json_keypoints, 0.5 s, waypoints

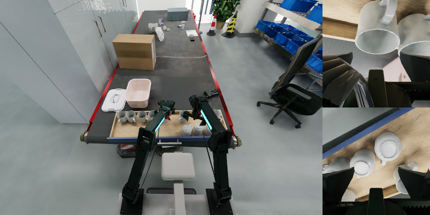R 445 -160 165, 5 -3 -100, 46 89 0, 88. L 579 63 118, 61 17 -77, -29 96 -2, 85. Camera -66 53 959, 64 3 -77, 1 -100 -3
{"right": {"points": [438.9, -156.9, 285.1, 419.7, -208.3, 165.5, 469.5, -112.5, 165.1]}, "left": {"points": [504.8, 43.6, 210.6, 563.5, 113.7, 116.8, 593.6, 13.2, 119.2]}}

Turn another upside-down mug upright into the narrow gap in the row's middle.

{"right": {"points": [439.2, -139.5, 267.0, 421.4, -190.5, 147.1, 471.4, -94.8, 147.5]}, "left": {"points": [483.7, 119.9, 293.5, 517.3, 116.9, 166.7, 546.9, 30.8, 221.0]}}
